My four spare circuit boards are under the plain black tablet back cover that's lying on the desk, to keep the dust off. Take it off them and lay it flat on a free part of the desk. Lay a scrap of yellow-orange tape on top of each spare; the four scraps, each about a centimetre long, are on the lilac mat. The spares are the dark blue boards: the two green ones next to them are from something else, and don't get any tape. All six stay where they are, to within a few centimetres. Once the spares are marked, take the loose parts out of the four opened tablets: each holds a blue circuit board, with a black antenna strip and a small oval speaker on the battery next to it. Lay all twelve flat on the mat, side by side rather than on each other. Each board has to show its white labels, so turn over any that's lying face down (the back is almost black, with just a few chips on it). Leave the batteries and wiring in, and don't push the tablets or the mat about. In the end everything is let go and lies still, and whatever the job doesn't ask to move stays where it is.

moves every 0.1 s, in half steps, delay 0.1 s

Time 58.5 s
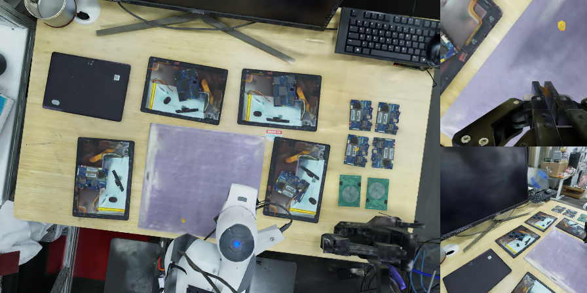C590 R516758218506600504415507448009e487607146

R661526613488516493491
R662530614488516493491
R665530613488514493491
R667530614487514490491
R668528613487514490491
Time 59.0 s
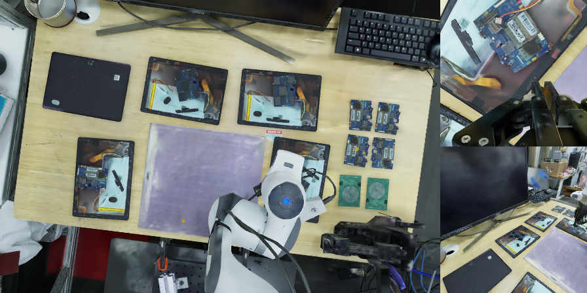C590 R543758237510599501411510456009e497614161

R669528614487514490491
R669528614490514490491
R672530614490514490491
R673530612490514490491
R673532612488516489491
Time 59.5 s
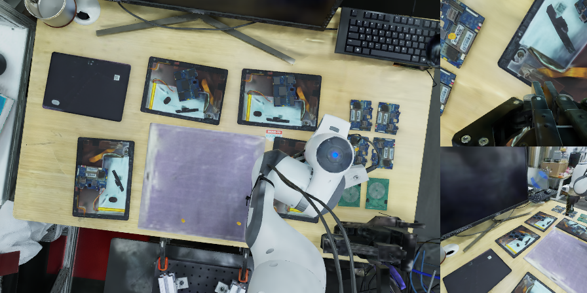C590 R571757257516599499408514462009e508627176

R671534612490516490491
R669536614490516490491
R649544601492514491491
R631552588493514492491
R598564563494512495491
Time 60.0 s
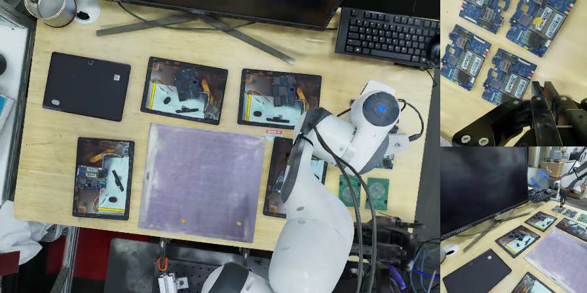C590 R597758274522597495407519468009e517645188

R571570545494510498491
R545568526496508499491
R531560516497508500491
R521550506497508500491
R517540498496508502491
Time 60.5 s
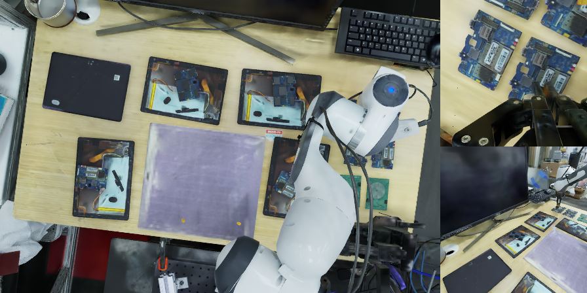C590 R604766281524597494407521469009e522660194

R515532496496506502516
R515526494496506502516
R513522492496506502516
R512520491496506502507
R513506490496506502500
